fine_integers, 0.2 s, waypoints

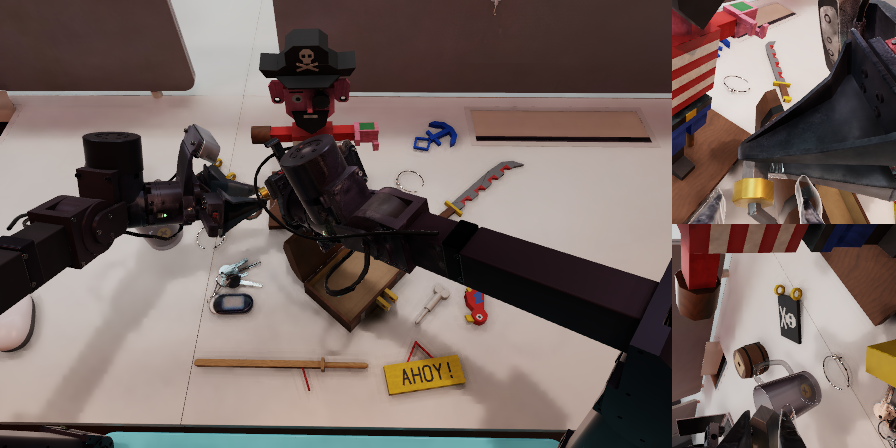R 364 80 188, 65 51 -56, -41 -37 -83, 13. L 348 113 187, 36 -87 -35, -82 -47 33, 36. Camera -21 -14 690, 54 2 -84, 2 -100 -1
36382,7998,18766,-20074,9293,-5357,1292,34789,11291,18708,19056,-8249,10369,3636

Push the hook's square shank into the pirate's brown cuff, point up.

36338,7955,18678,-20073,9232,-5350,0,35395,10901,18308,19217,-8239,10459,0
